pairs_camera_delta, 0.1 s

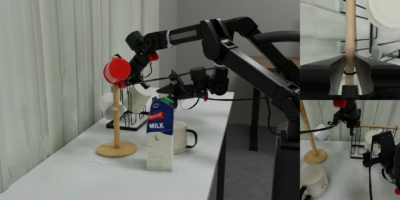R 33 -15 1511, -97 13 21, -12 48 -87, 83. L -108 -62 1439, -54 58 61, 69 72 -7, 15. Camera 465, 0 -97 -24

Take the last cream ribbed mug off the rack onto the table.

R: position x=-3 y=-15 z=-5 rotation rx=+2.5 ry=-1.1 rz=+2.9 grip=+1 | L: position x=+0 y=+0 z=+0 rotation rx=+0.0 ry=+0.1 rz=+0.0 grip=-15
